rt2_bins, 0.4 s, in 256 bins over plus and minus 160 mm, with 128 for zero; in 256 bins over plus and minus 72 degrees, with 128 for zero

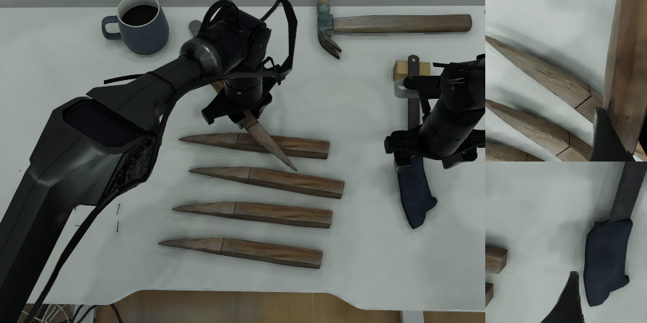R 335 -256 82, 0 1 -100, 6 -100 -1, 70. L 429 22 69, 1 -1 -100, 56 -83 2, 27. Camera -5 0 842, 41 3 -91, 0 -100 -3

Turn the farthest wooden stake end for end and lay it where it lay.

0 126 128 103 128 129 130 76 146 117 112 121 125 185 255
